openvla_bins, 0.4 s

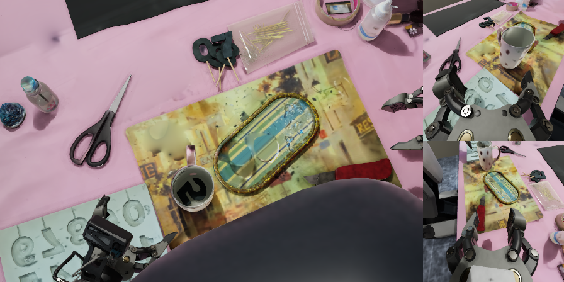R 306 -23 905, -89 23 40, -15 -96 22, 65. L -120 125 918, 42 -76 50, 89 44 -7, 120. Camera 1005, 0 -22 -98

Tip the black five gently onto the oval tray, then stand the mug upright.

128 128 128 128 128 128 137 148 138 128 133 133 126 254
